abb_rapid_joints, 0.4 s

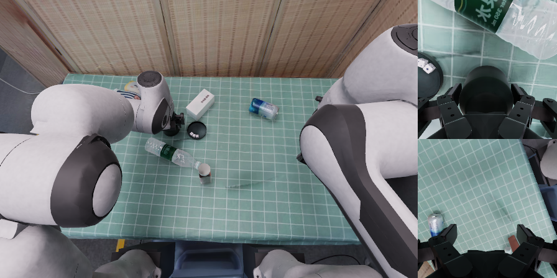R joints 13 -41 -11 -144 -7 104 79, 339 -252 369, 0 0 -100, -89 46 0, 85. L joints -8 25 -1 -128 1 153 122, 538 160 39, 1 0 -100, -5 100 0, 68. Camera 143 -14 889, 37 1 -93, 0 -100 -1
T_ROB_R: MoveAbsJ [13.4,-40.9,-11.1,-144.4,-7.2,103.9,79.1], vmax, fine, tool0;
T_ROB_R: g_MoveTo 85.0;
T_ROB_L: MoveAbsJ [-8.1,24.6,-1.3,-128.3,1.2,153.3,121.8], vmax, fine, tool0;
T_ROB_L: g_MoveTo 68.5;

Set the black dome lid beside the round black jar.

T_ROB_L: MoveAbsJ [-8.0,25.4,-1.4,-127.8,0.9,152.9,122.1], vmax, fine, tool0;
T_ROB_L: g_MoveTo 84.5;
